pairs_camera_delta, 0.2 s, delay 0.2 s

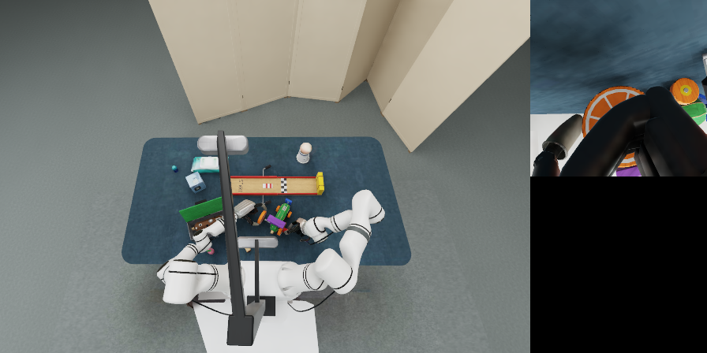R 104 273 1213, -90 20 39, 35 -19 92, 22, tips -17 97 116, -34 122 143, -32 80 87, -42 81 67, -56 83 55. L -24 206 1243, 79 53 31, 49 -85 21, 72, tips -2 82 133, 11 148 146, 18 80 84, 35 78 77, 50 82 63. Camera 1260, -2 -43 -90

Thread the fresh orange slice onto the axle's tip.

R: position x=+0 y=+0 z=+0 rotation rx=-0.1 ry=-0.1 rz=+0.0 grip=-18 thumb thumb_x=+0 thumb_y=+0 thumb_z=+1 index index_x=+0 index_y=+0 index_z=+0 middle middle_x=+0 middle_y=+0 middle_z=+0 | L: position x=+3 y=+6 z=+2 rotation rx=-0.4 ry=+2.4 rz=-1.6 grip=-3 thumb thumb_x=+0 thumb_y=+0 thumb_z=+0
